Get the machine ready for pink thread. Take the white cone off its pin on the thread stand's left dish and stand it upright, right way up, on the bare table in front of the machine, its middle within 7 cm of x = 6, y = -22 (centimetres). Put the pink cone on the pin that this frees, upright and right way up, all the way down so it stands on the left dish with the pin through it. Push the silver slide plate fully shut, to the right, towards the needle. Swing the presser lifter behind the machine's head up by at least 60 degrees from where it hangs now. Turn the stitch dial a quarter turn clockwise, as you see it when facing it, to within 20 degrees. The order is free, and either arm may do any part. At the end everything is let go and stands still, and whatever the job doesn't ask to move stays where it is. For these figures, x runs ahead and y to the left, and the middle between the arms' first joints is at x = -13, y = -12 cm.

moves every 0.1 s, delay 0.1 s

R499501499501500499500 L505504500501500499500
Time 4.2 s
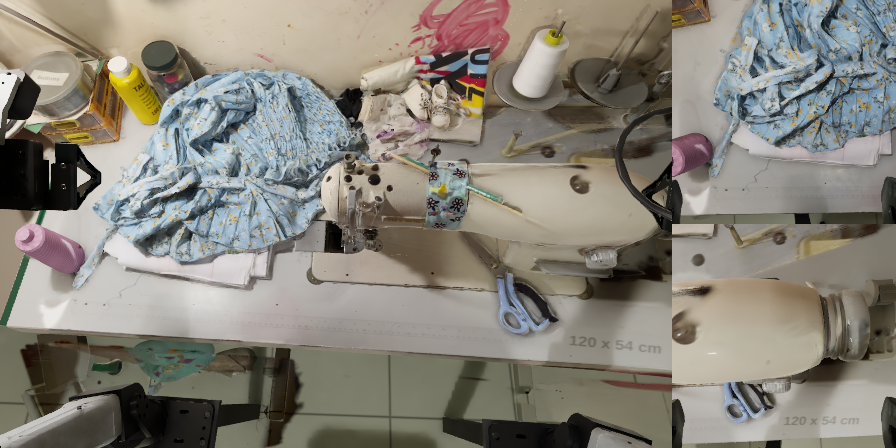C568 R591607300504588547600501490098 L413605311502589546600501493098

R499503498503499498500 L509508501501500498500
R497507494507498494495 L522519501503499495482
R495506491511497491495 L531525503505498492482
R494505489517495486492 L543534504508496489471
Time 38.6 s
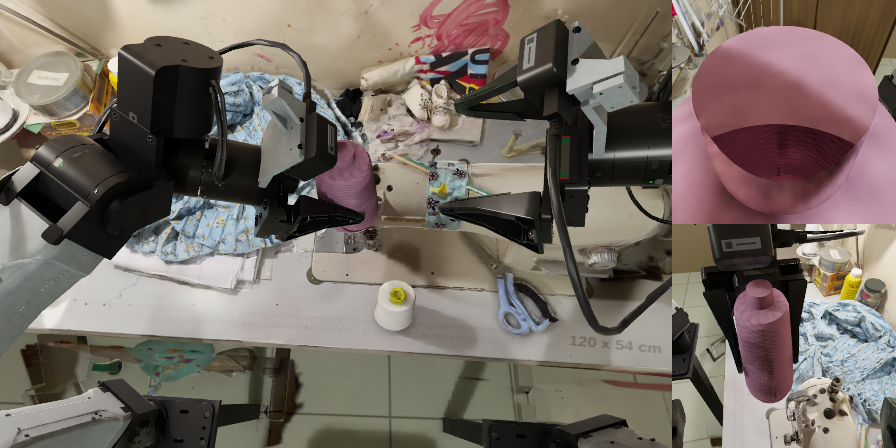C568 R520578297411542518519498598097 L501597299591540500502498400053

R498500495496495501500
R499502497497497501500
R498500500498497502500
R498499501499498502500
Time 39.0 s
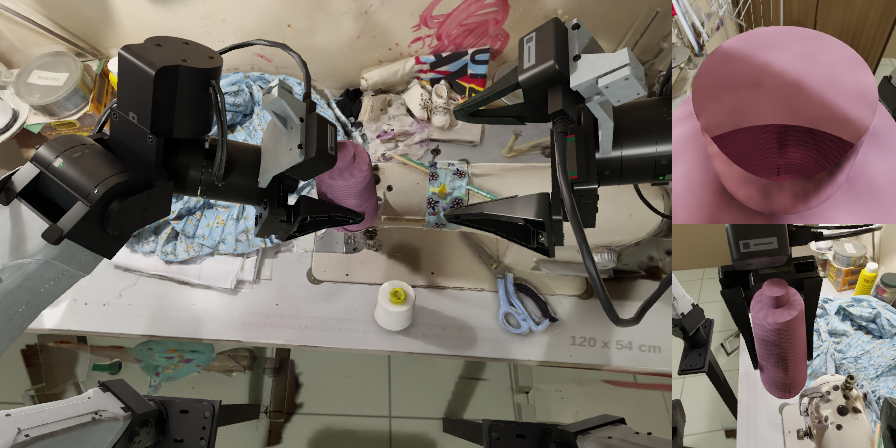C568 R520578295411543514517501599097 L501597299591540500502498400053

R498499503500498503500
R498500503
R498500503
R498501503
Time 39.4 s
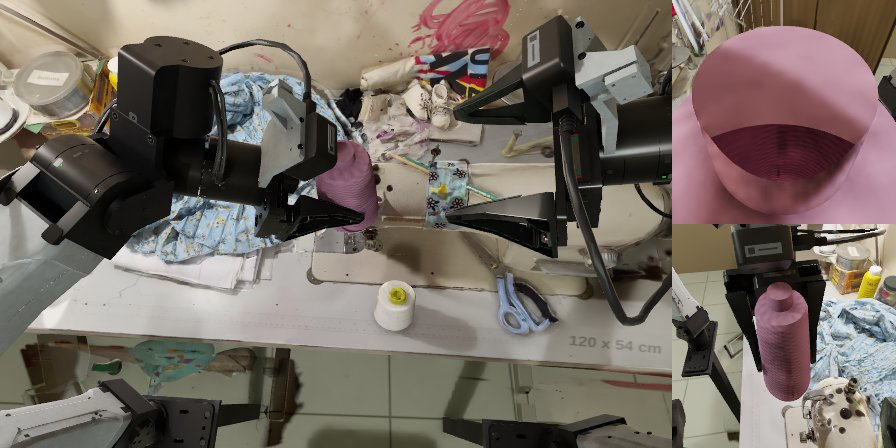C568 R520577295410541513515502599097 L501597299591540500502498400053

R499502503
R499502502
R500502501
hold
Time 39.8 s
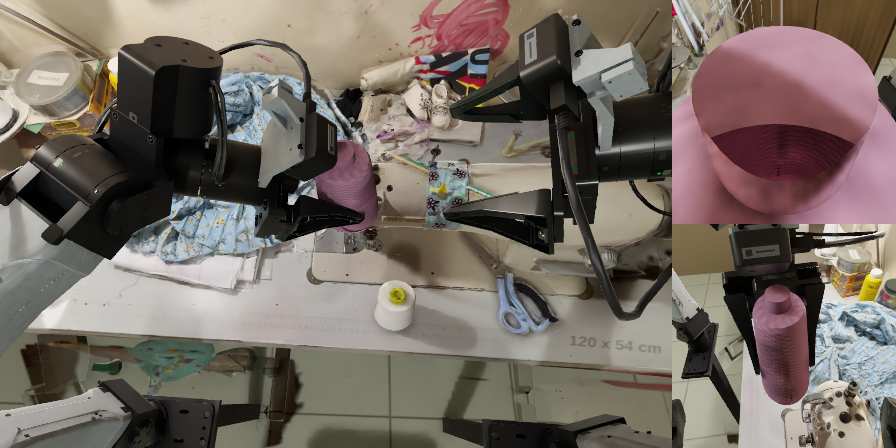C568 R520578295410541513515502599097 L501597299591540500502498400053

hold
hold
hold
R496501500
R492504500
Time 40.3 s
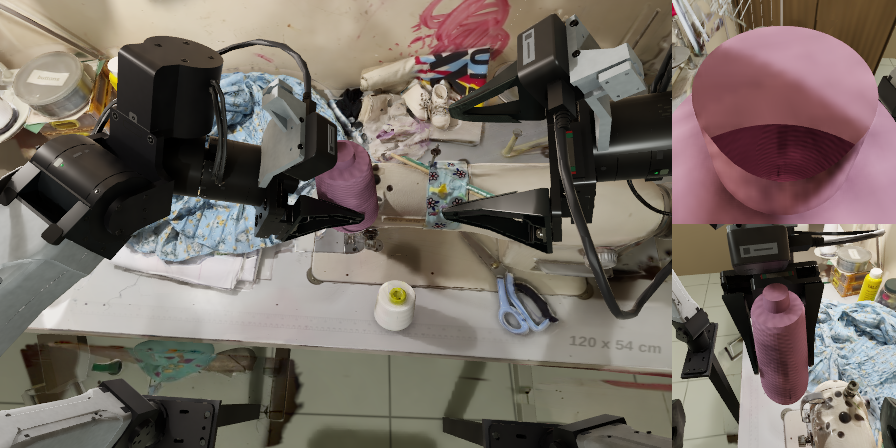C568 R520578296410541513515502599097 L501597299591540500502498400053

R481509502
R471512501
R464512503
R463510507504504500500
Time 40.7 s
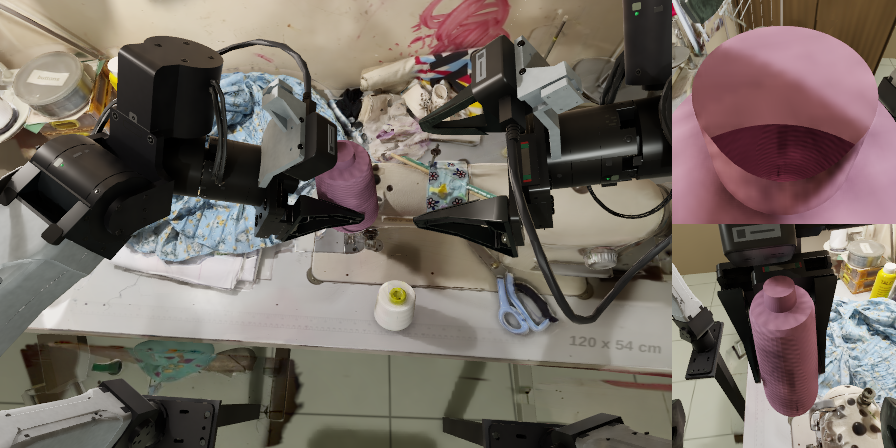C568 R511585295410542508511506599097 L501597299591540500502498400053

R467507510504505500500
R471504512504506501500
R477500512504506501500
R480501512504506501500
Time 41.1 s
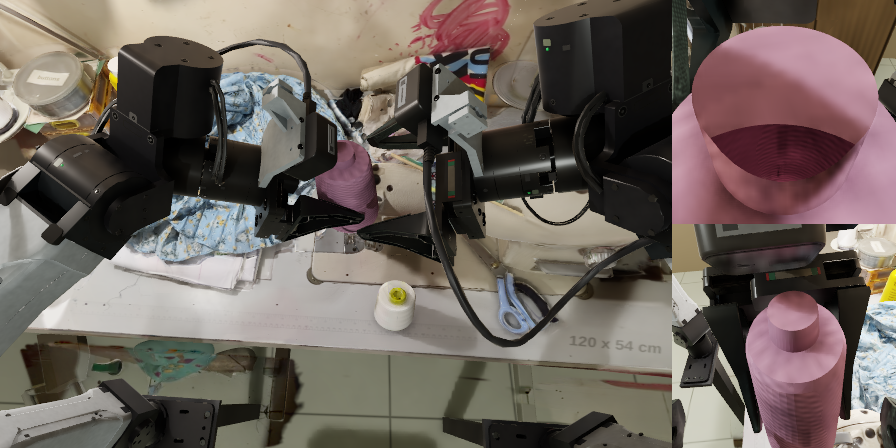C568 R501589296410542508511504599097 L501597299591540500502498400053

R483501511503505500500
R485503511502504500500
R490502510501504499500
R494502508501504499500
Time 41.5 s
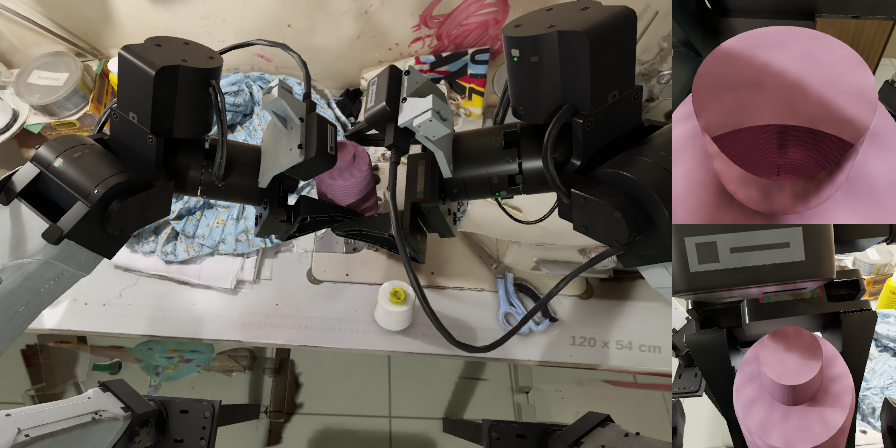C568 R497589297410542510512502599097 L501597299591540500502498400053

R496501506501503499491
R497499505501503500491
R497500504501503500482
R498500504501502500482
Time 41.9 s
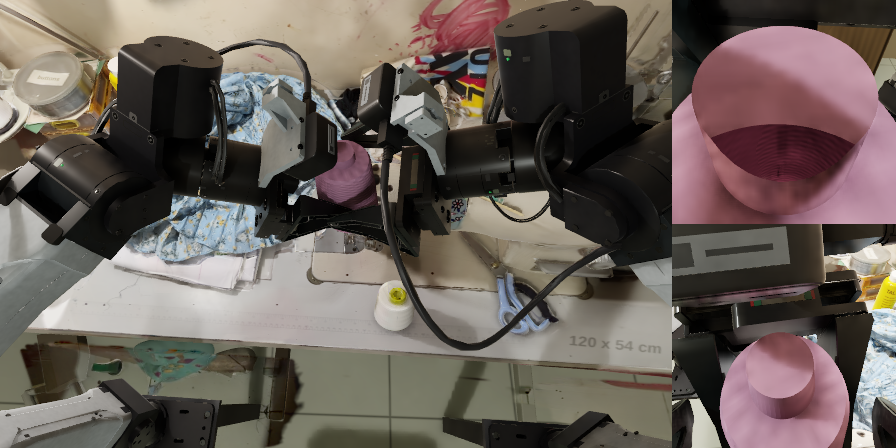C568 R496590298410542512514502599083 L501597299591540500502498400053

R499500503500502500482
R500499505501502500482
R501499506501503500482 L501499498
R501499506501503500482 L501499498
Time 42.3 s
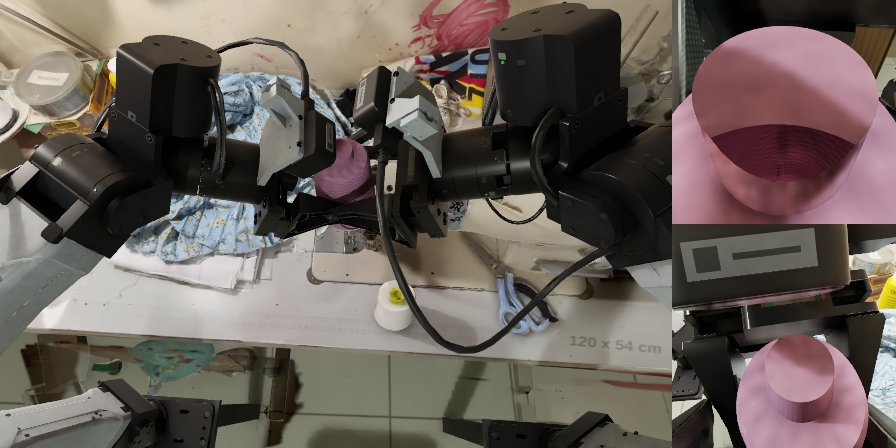C568 R496590297410542510513503599069 L501597300591541502503498400053

R501499505501502500491 L501499498
R500499505501502500491 L501499498
R500499504501502500491 L501499498
R500499504 L501499498
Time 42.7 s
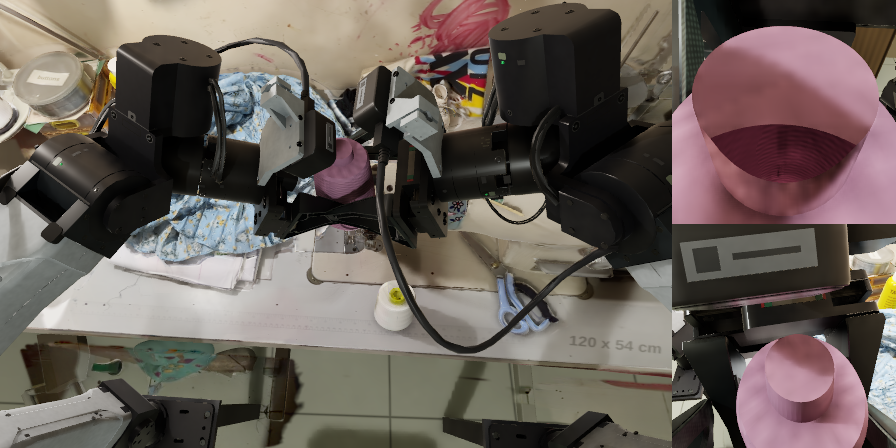C568 R496590297410542511513503599069 L501597300591541502503498400053

R500499504 L501499498
R500499504 L501499498
R500499504 L501499498
R500499504 L501499498
R500499504 L501499498
R499499503
R499499503
R500499504
R500499504
R500499504
R500499504
R500499504
R500499503
R499499503
R499499503
R500499504
R500499504
R500499504501502500514
R500499503501501500510
R500499503501501500506
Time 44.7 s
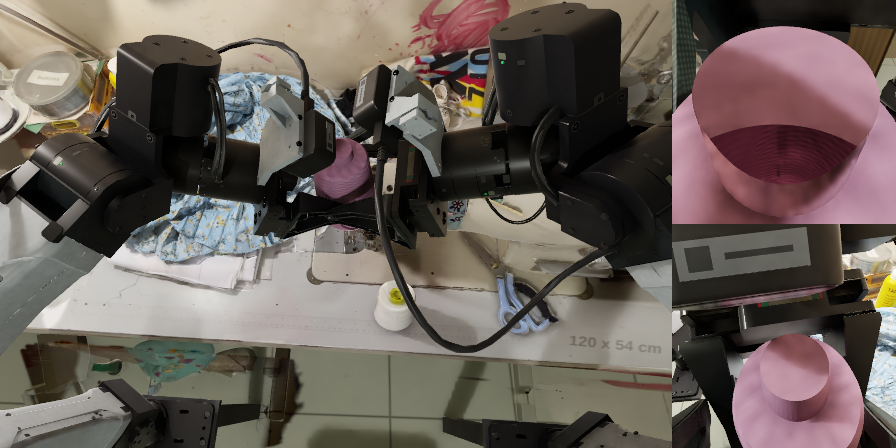C568 R496590298410542513516503599080 L501597300591541501503498400053

hold
R499499499 L501499498
R499499499
R499499499
R499499499
R499498499
R500496499
R500493499
R501492499
R501490498
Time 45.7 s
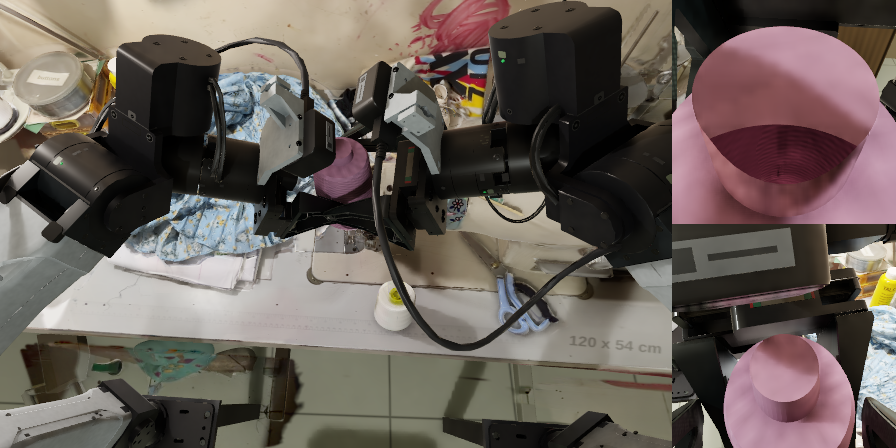C568 R496590298411543513515503599079 L501597300591541502503498400053

R501490498501499501491
R500490499502499501491
R500491500502499502482
R501491502502500502482 L499501499
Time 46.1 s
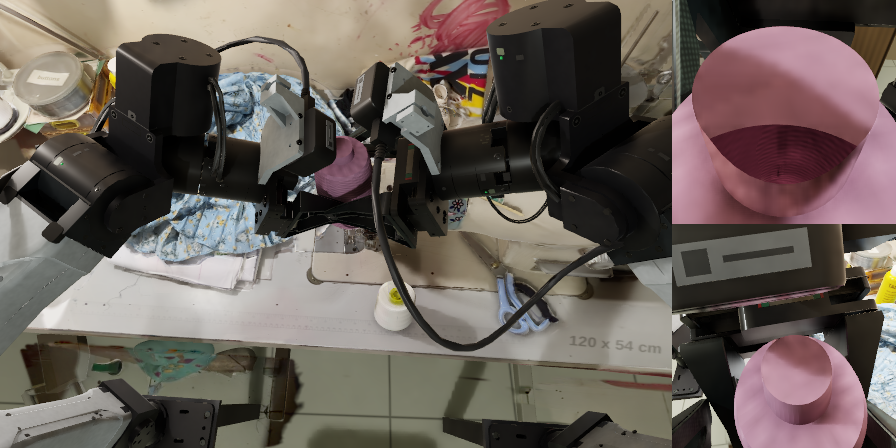C568 R496590297411544511514504599070 L501596300592540502503498400053

R501491503503500502482 L499501499
R501491503503500502491 L499501498
R501491502503500502491 L499501498
R501492502503500502491 L499502499
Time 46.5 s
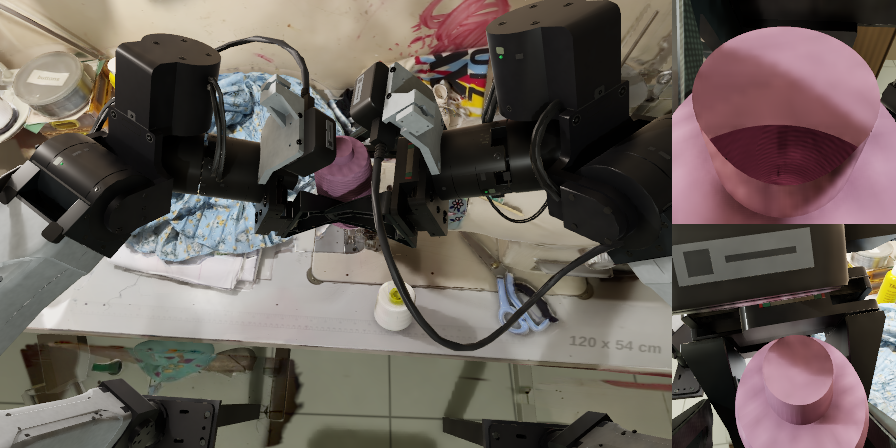C568 R496589297411544511514504599070 L501596300592540502503498400053

R501492502503500502490 L499502499
R501492502502500502490 L499502498
R500492502502500502490 L499502499
R500493502502500502490 L499502499
R500493502502500502490 L499502498
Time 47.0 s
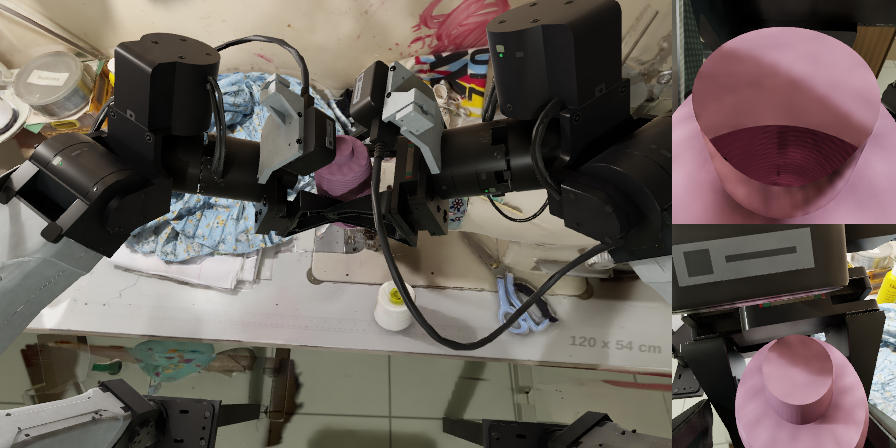C568 R496589297411544511514504599070 L501596300592540502503498400053

R500494502502500502490 L499503498
R500493502502500502490 L499503498
R500494502502500502490 L499503498
R500493502502500502490 L499503499
R500494502502500502490 L499503499
R500494502502500502490 L499503498
R500494502502500502490 L499503498
R500494502502500502490 L499503498
R500494502 L499503498
R500494502 L499503499
R500494502 L499503498
R500494502 L499503498
R500495502 L499504498
R500495502 L499504498
R500494502502501502528 L499504498
R500495502502501502528 L499504498
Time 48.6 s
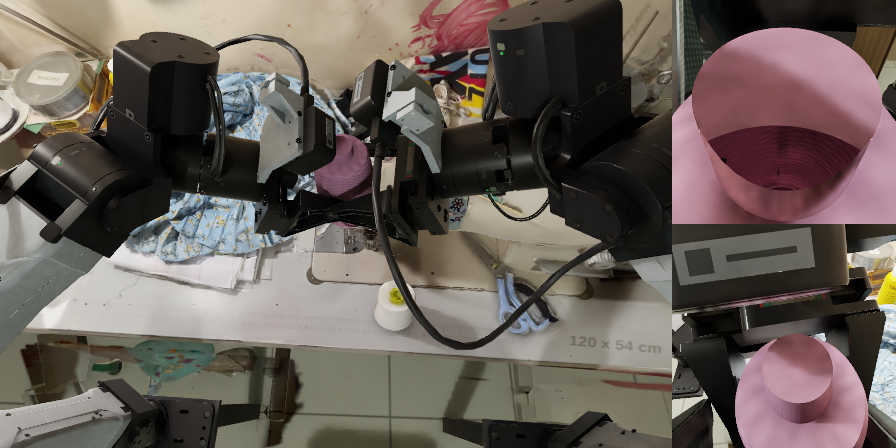C568 R496587299410542514515500599087 L501596299592540500501498400053

R500496500501500502518 L499504500
R498507490496498499500 L498501506
R500517484491497496500 L496499512502495500490
R501517485491497495500 L496499511501496500490
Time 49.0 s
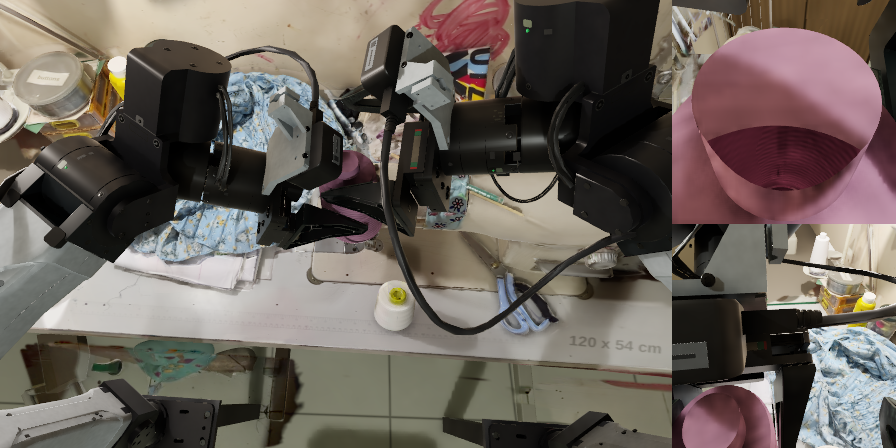C568 R496583302409537518518495598096 L502597296591541496498496400053

R502518486491497495500 L497499511501496500490
R502517487492498495500 L497498510502496500490
R502515489493498496500 L499498507502497500490
R503510490495497497500 L500499505
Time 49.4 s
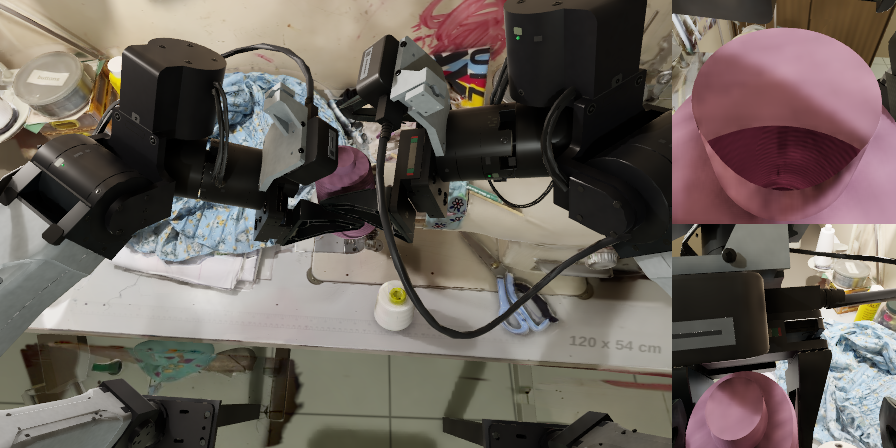C568 R496587300410541515517499599096 L501597298591541498500496400053

R503503493497495499500 L501498504
R502500494498493500500 L501498503
R502497498500491501500 L501498502
R500495501502489502500
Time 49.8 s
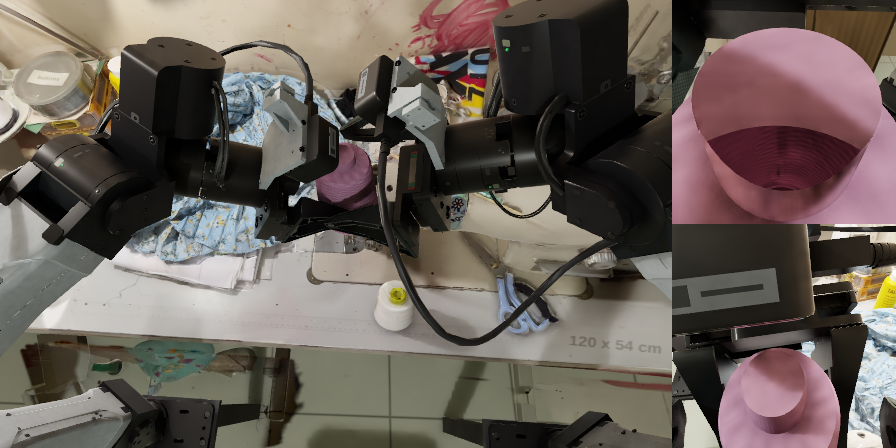C568 R496588297410542509511503599096 L501597299591541500501498400053

R500497504502490502500
R499500503501491501500
R499500502501494501491
R499498502501496501491
